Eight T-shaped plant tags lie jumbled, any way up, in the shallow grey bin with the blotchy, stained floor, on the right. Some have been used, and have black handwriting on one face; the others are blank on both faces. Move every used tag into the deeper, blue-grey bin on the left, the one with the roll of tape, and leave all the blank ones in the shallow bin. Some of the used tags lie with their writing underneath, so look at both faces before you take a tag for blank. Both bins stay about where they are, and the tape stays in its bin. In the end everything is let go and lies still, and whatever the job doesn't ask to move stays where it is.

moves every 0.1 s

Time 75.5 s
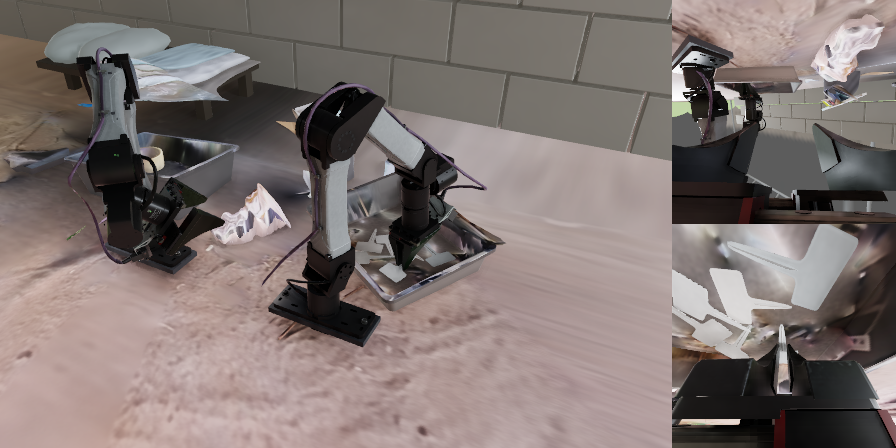C534 R537687487509599509565501424012 L436651484561568541450493586087

R502500500
hold
hold
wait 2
R498500500500500501518
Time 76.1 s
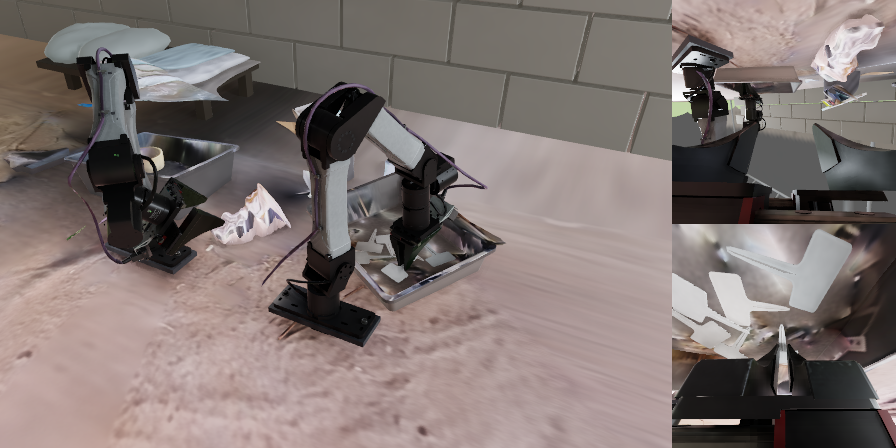C534 R538687487510599509566500424012 L436651484561568541450493586087

R498500500500500501518
R498500500500500501515
hold
hold
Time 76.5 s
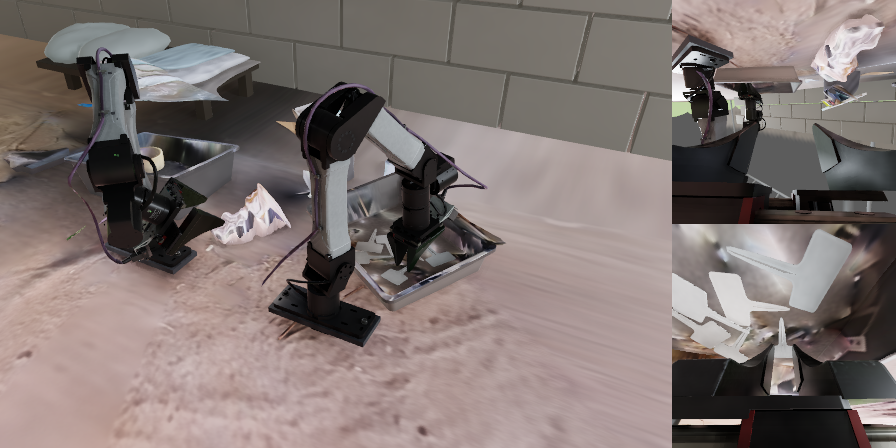C534 R538687487510599509566500424028 L436651484561568541450493586087

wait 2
R498482502500497501500
R497464504500494500500
R497463512500487499500
R499466520501481497500
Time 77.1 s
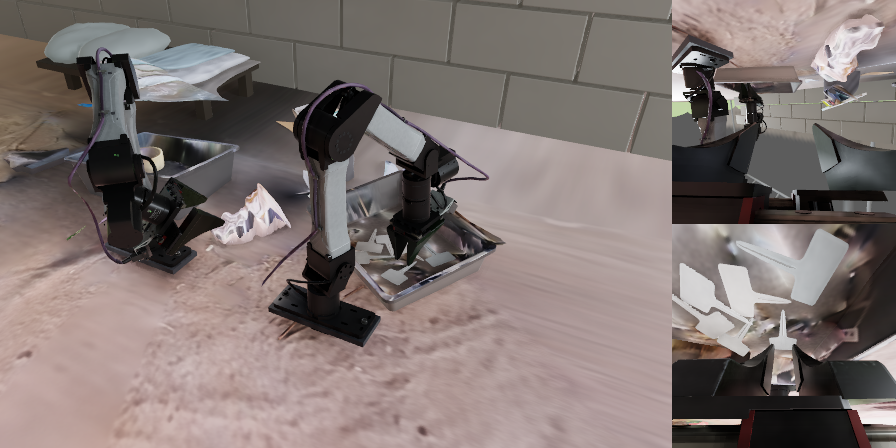C534 R537682488508599508570500428028 L436651484561568541450493586087

R495479523501475497500
R493488521500474498500
R494491522500473498500
R496493524501473497500
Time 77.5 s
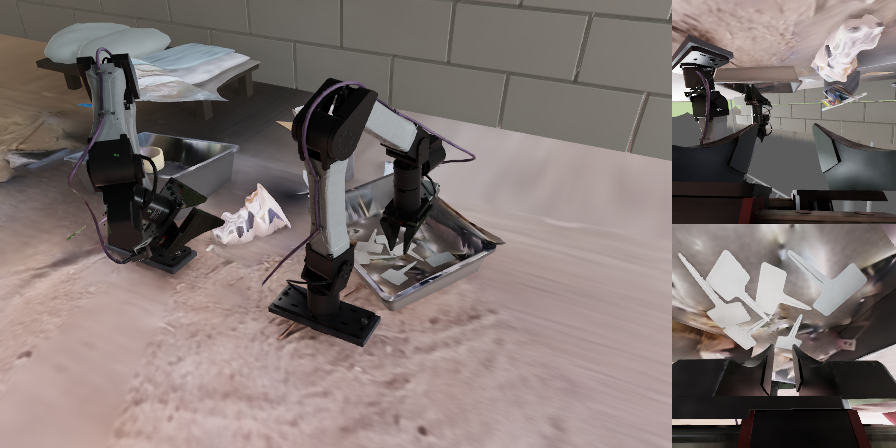C534 R535680493507599509585498448028 L436651484561568541450493586087

R498494526501472497500
R498494526501473497500
R500494529502472496495
R500494530503472496495
